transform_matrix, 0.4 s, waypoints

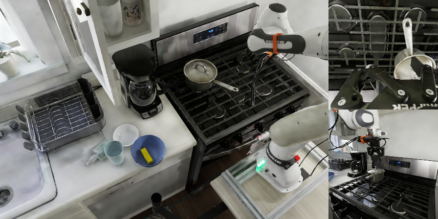R 429 -122 287, 19 -1 -98, 3 100 -1, 68. Camera -188 714 1180, 51 -30 -81, -50 -86 0
matrix: -0.982 0.027 0.188 0.429 0.025 1.000 -0.013 -0.122 -0.188 -0.008 -0.982 0.287; gripper: 0.068

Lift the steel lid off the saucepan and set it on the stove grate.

matrix: -0.938 -0.344 0.047 0.578 -0.343 0.939 0.009 -0.018 -0.048 -0.007 -0.999 0.253
